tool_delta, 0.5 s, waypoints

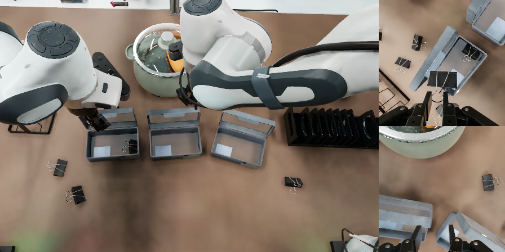R 67 687 424, 9 99 4, 94 -10 33, 43. L -232 661 352, -13 98 15, 64 20 -75, 20. Camera 863, 4 89 45, 100 -4 0

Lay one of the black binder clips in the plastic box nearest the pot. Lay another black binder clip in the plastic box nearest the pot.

R515568515498492541499 L492538547502509533480
